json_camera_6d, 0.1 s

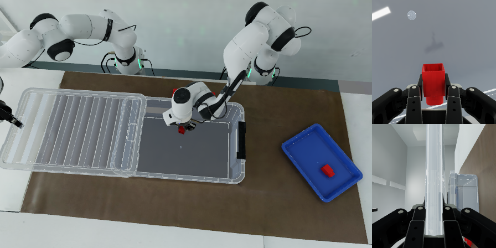R -745 4 1177, 83 45 -32, 11 42 90, 15. L -17 22 1369, -1 40 92, -92 -37 15, 32. Camera 1286, 0 -40 -92
{"right": {"position": [-0.745, 0.004, 1.177], "rotation": [-0.544, 0.784, -0.300, 0.115, 0.424, 0.898], "gripper": 0.015}, "left": {"position": [-0.017, 0.022, 1.369], "rotation": [-0.399, 0.841, -0.365, -0.917, -0.369, 0.154], "gripper": 0.032}}

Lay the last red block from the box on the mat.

{"right": {"position": [-0.745, 0.004, 1.177], "rotation": [-0.543, 0.784, -0.301, 0.114, 0.424, 0.899], "gripper": 0.001}, "left": {"position": [-0.022, 0.016, 1.348], "rotation": [-0.381, 0.850, -0.364, -0.925, -0.348, 0.154], "gripper": 0.000}}
